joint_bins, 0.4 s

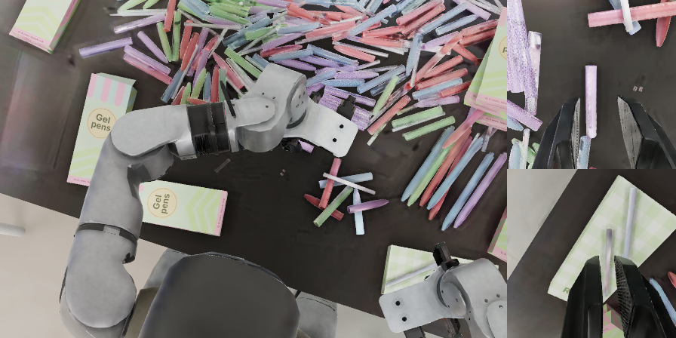R joints -82 -110 101 -36 -5 -8 56, 144 -242 75, -3 1 -100, 77 63 -1, 10. L joints -79 25 -66 14 -3 54 -74, 292 -10 55, -6 -24 -97, -99 14 3, 27. Camera 92 -3 951, 15 5 -99, 32 -95 0

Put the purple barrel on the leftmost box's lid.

128 128 128 128 128 128 128 26 124 132 120 129 118 126 134 86
